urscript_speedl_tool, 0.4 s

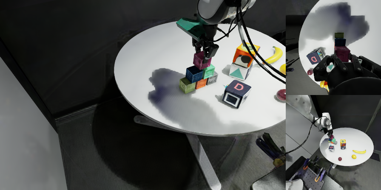R 217 488 676, 0 100 -1, -41 1 91, 49. Camera 649, -5 72 69, 100 7 0

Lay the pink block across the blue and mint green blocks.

speedl(in_tool([0.001, 0.001, 0.028, 0.00, 0.00, 0.00]), a=5)
rq_move(231)
